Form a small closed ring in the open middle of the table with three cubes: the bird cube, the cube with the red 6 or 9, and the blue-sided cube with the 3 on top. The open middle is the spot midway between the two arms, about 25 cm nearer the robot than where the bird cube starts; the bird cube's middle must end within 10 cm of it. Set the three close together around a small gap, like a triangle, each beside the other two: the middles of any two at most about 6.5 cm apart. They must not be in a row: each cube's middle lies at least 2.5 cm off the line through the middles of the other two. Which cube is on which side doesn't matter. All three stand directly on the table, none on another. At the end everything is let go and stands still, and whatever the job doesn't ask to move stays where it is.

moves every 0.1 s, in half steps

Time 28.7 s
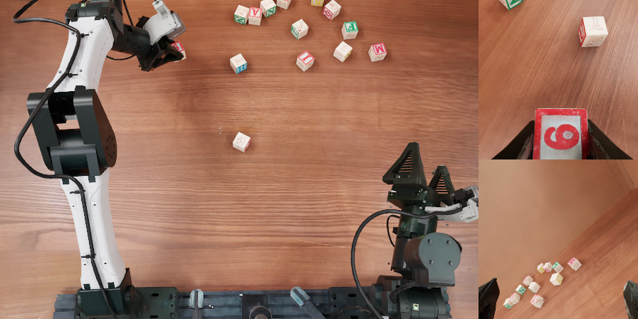C572 R579667304529500596575563478092 L463701375564573522539494408029

L549458421508520497490
L551460421510520497490
L551470417510520497490
L537478442508516497490
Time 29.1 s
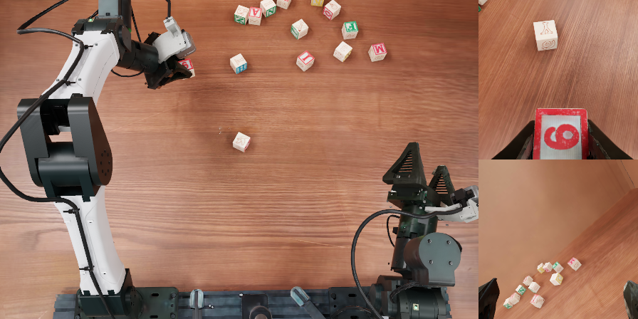C572 R579667304529500596575563478092 L469698362566573518531495405029

L537482440506516495490
L538486434506516495490
L543486418506518495490
L539480440508516495490
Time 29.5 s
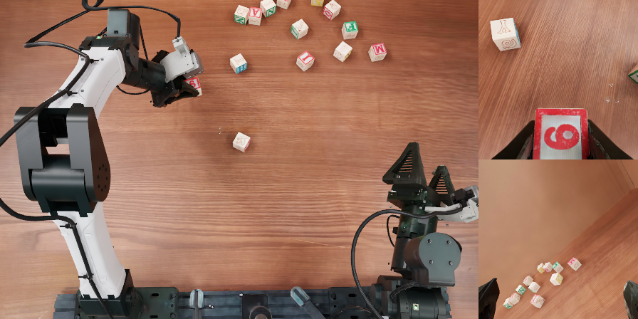C572 R579667304529500596575563478092 L473699352567573514526495403029

L537478440508516495490
L538484434508516495490
L543488418506518495490
L537486440506516495490
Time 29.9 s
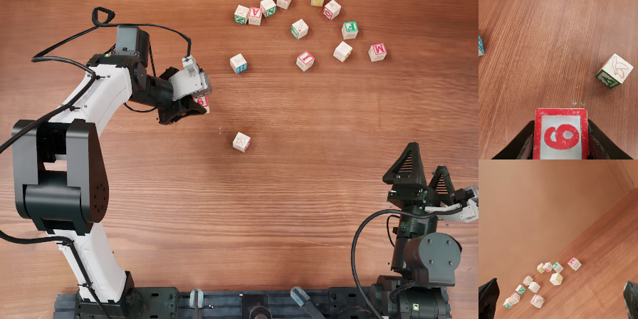C572 R579667304529500596575563478092 L478699341568573510519495402029

L537488440506514495490
L536494434506516495490
L543498416502518496490
L535494439504514496490
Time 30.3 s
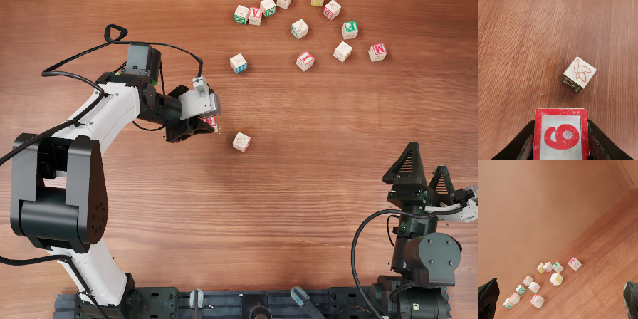C572 R579667304529500596575563478092 L482700331568573505513495401029

L531510447504514496490
L527528447506514495490
L529538439502516496490
L525528448500514496490
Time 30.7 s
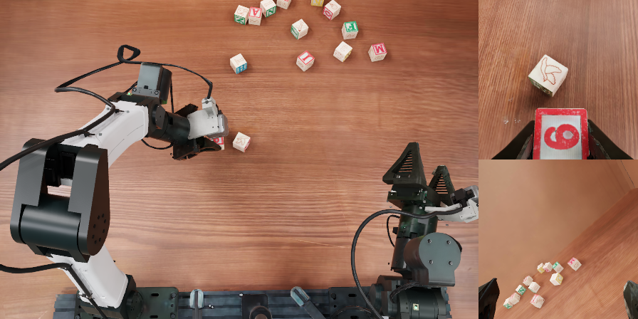C572 R579667304529500596575563478092 L486706323568573502507496400029

L520522472502510496490
L513524487504508496490
L511528489502506496490
L509536483498506496490
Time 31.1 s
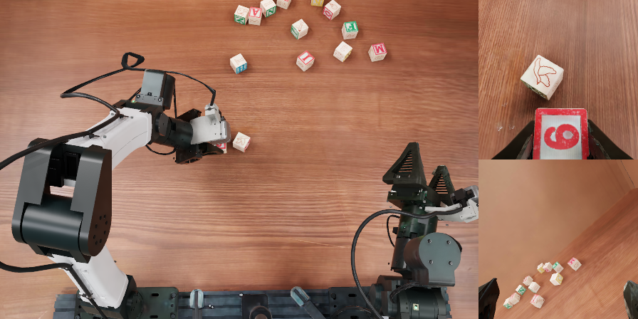C572 R579667304529500596575563478092 L487708323569572504506501400029

L508540481494504497490
L508540479492504497490
L508536481494504497490
L508532481494504497490
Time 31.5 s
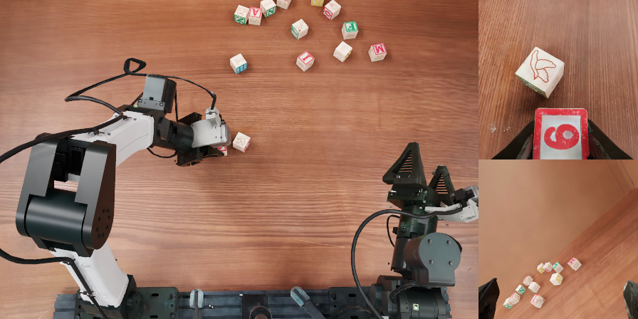C572 R579667304529500596575563478092 L487712322569572505506501400029

L508534481492504497490
L508530481492504497490
L508526481492504497490
L508520481494504497490
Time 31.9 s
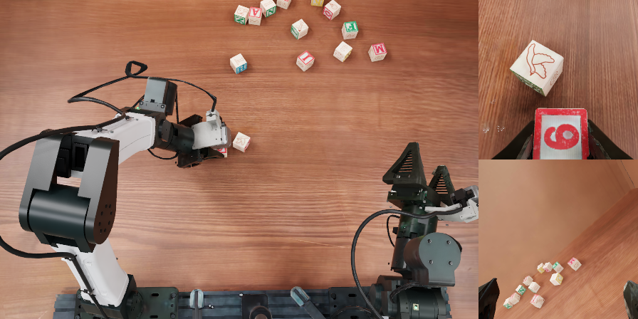C572 R579667304529500596575563478092 L487714322569572504506500400029

L508516481494504497490
L508516481494504497490
L508516481494504497490
L507514485494504499490
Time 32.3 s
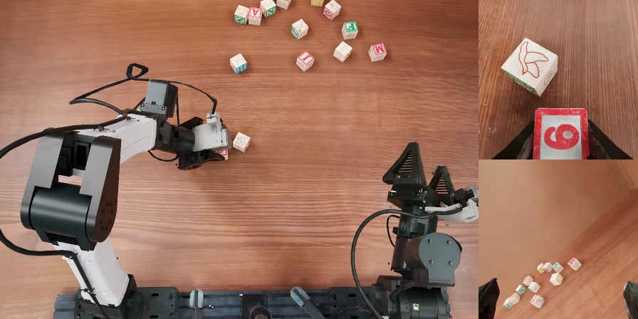C572 R579667304529500596575563478092 L487715321570572502505498400029

L505508491
L504502496
hold
hold
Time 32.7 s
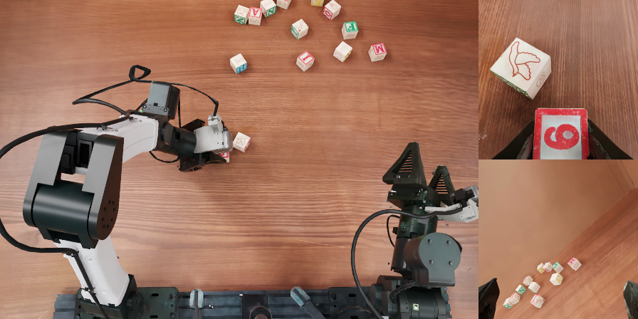C572 R579667304529500596575563478092 L488716320570571501504498400029

hold
hold
R492512527490502499475 L498500500500500500531
R485524554480502498475 L500500502500500500531
R486538549474504498487 L500500502500500500520
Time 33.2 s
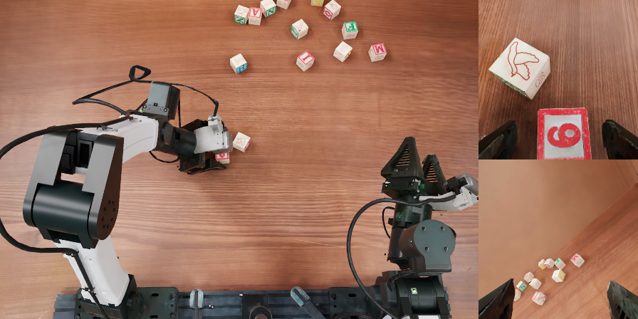C572 R577671309527507596575561475068 L488716320570571501503497400059

R492532549474508496500 L503482510
R491500559483508493500 L508466519
R485498576479508494500 L515448533
R489486561488508495500 L513450537510500497500
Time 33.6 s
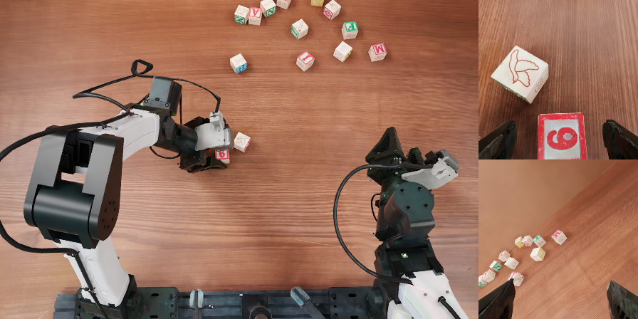C572 R574680318528525593576552463068 L489713320570572498503494400060

R490480563492508497500 L506442528508494499500
R487478574492508497500 L502430518506488499500
R480486588486508497500 L500412520508484499500
R484480570494508499500 L500418524512486499500
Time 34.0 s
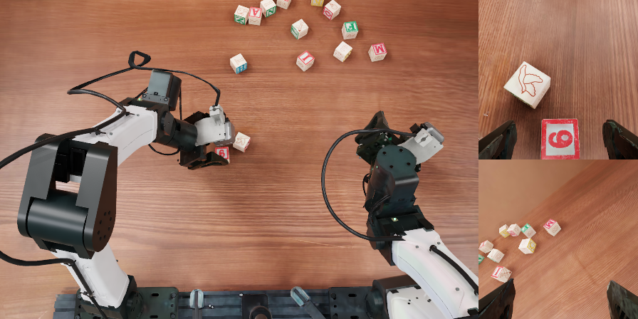C572 R571684327531536588577544455068 L489707320570572499506493400060

R484484570492508499500 L492432523510480501500
R483492576488508499500 L484444518506472503500
R476498591484508497500 L477446512505466506500
R480488572492506499500 L477458508505470506500
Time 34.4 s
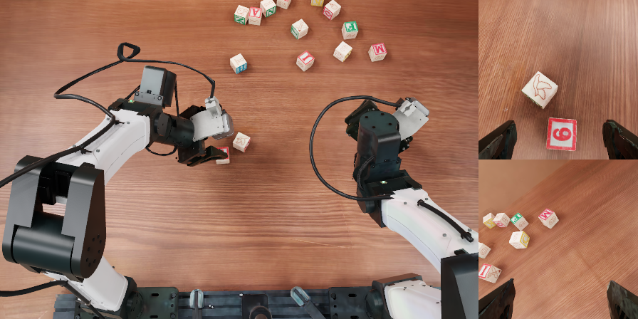C572 R569688337534547582577536448068 L488699321570572507515495401060

R480488572492506499500 L468468505501468506500
R481494578488508499500 L462474503501466506500
R474500593484508499500 L456472502501462508500
R479490574494506501500 L461474508503468506500
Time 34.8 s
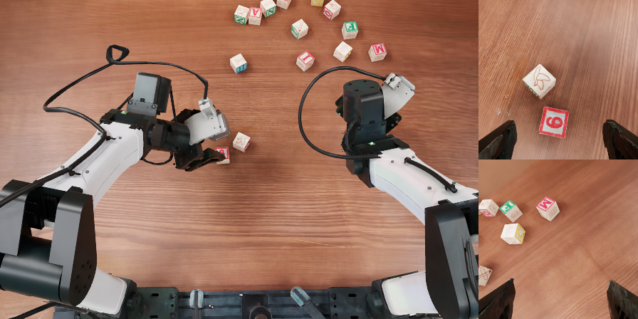C572 R566693347536557574577526442068 L486697319567573513527493404060

R479490574494506501500 L455476510503466506500
R477498580488506497500 L451480508503462506500
R470504595484506497500 L444478503503458508500
R475496575492506499500 L455478508503466506500
